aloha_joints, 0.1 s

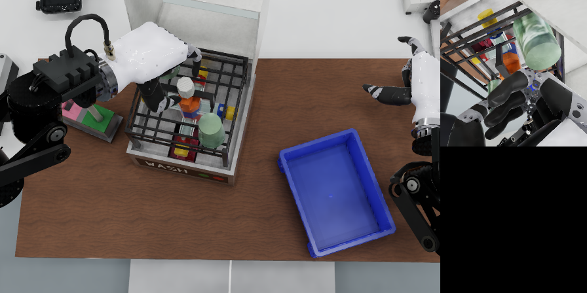R joints 22 -22 56 72 -101 -17 -25, 546 -259 128, 64 66 -39, 77 -55 33, 92, tips -57 91 190, -56 196 199, -63 120 151, -83 124 141, -103 129 132. L joints -53 30 -46 -89 100 -38 7, 447 82 261, -21 -50 -84, 83 -54 11, 38, tips 36 109 188, 38 183 198, 43 127 147, 64 131 139, 85 135 132. Camera 159 4 976, 26 3 -96, 2 -100 -3
[-0.922, 0.519, -0.796, -1.553, 1.745, -0.667, 0.129, 0.42, 0.036, 0.109, 0.188, 0.038, 0.183, 0.198, 0.043, 0.127, 0.147, 0.064, 0.131, 0.139, 0.085, 0.135, 0.132, 0.386, -0.391, 0.985, 1.261, -1.760, -0.299, -0.430, 1.00, -0.057, 0.091, 0.190, -0.056, 0.196, 0.199, -0.063, 0.120, 0.151, -0.083, 0.124, 0.141, -0.103, 0.129, 0.132]

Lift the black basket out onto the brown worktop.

[-0.928, 0.526, -0.760, -1.544, 1.735, -0.632, 0.121, 0.49, 0.036, 0.109, 0.188, 0.038, 0.183, 0.198, 0.043, 0.127, 0.147, 0.064, 0.131, 0.139, 0.085, 0.135, 0.132, 0.386, -0.391, 0.985, 1.261, -1.760, -0.299, -0.430, 1.00, -0.057, 0.091, 0.190, -0.056, 0.196, 0.199, -0.063, 0.120, 0.151, -0.083, 0.124, 0.141, -0.103, 0.129, 0.132]
